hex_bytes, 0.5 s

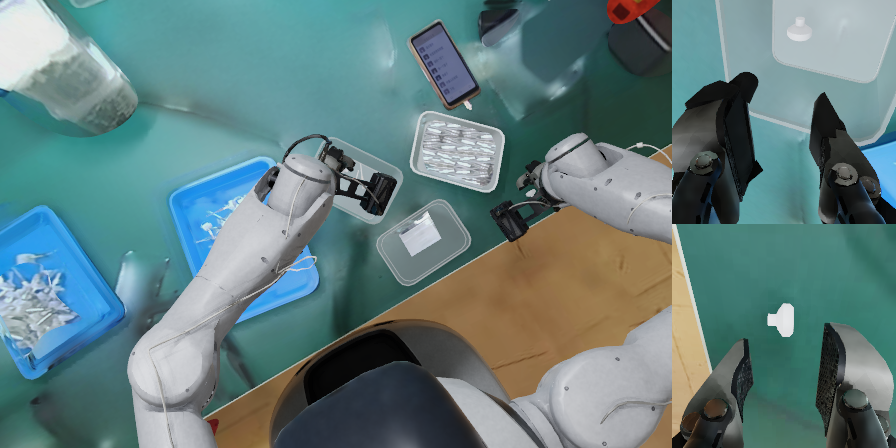R 384 1321 191, -1 100 1, -56 -1 83, 36. L 0 1253 218, 22 93 30, -36 36 -86, 26. Camera 1360, 0 100 10, 100 0 0

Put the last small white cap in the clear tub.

80C7FD8E77F77F97ECFFF602A5D6B67FB80C80916E
